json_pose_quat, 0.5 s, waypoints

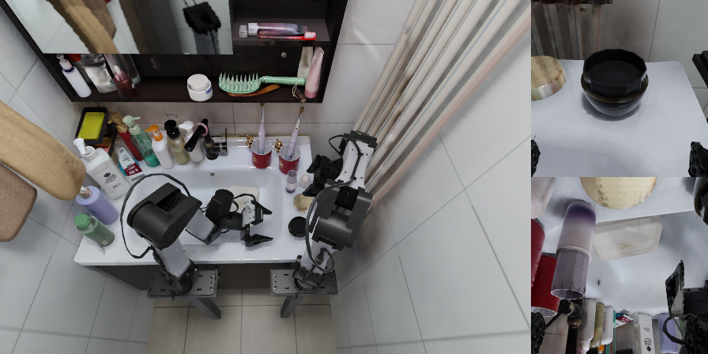R 278 -211 156, 15 56 -82, -96 26 0, 89. L 171 -82 56, 0 -95 -30, -100 0 1, 93. Camera -191 -49 917, 54 -3 -84, -2 -100 2
{"right": {"position": [0.278, -0.211, 0.156], "rotation": [0.242, -0.578, 0.757, 0.184], "gripper": 0.089}, "left": {"position": [0.171, -0.082, 0.056], "rotation": [0.420, 0.574, -0.568, 0.415], "gripper": 0.093}}

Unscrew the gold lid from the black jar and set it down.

{"done": true}
